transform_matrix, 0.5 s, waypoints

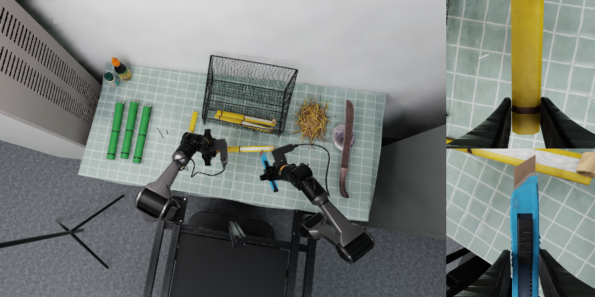R 187 -92 177, 13 31 -94, 44 -87 -23, 24. L 256 136 120, 9 -29 -95, -99 -12 -5, 24. Camera 40 73 1308, 19 2 -98, 11 -99 0
right matrix: 0.890 0.437 0.132 0.187 0.381 -0.871 0.310 -0.092 0.250 -0.225 -0.942 0.177; gripper: 0.024
left matrix: 0.097 -0.991 0.088 0.256 -0.950 -0.119 -0.290 0.136 0.298 -0.055 -0.953 0.120; gripper: 0.024

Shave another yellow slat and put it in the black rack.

right matrix: 0.890 0.436 0.132 0.187 0.380 -0.871 0.310 -0.092 0.250 -0.225 -0.942 0.177; gripper: 0.000
left matrix: -0.100 -0.980 0.171 0.381 -0.971 0.059 -0.232 0.154 0.217 -0.190 -0.958 0.149; gripper: 0.000
